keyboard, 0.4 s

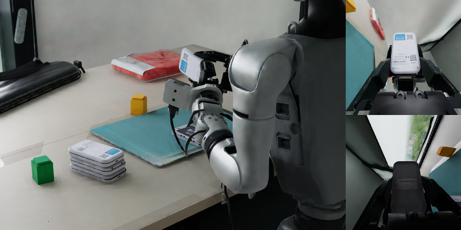R 53 406 1312, -95 -20 23, -16 97 19, 59. L 66 414 1281, -5 -19 98, 16 -97 -18, 59. Camera 550, 0 37 93, 100 0 0

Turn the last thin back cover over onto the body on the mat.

R> s1 z13 L> a1 x10
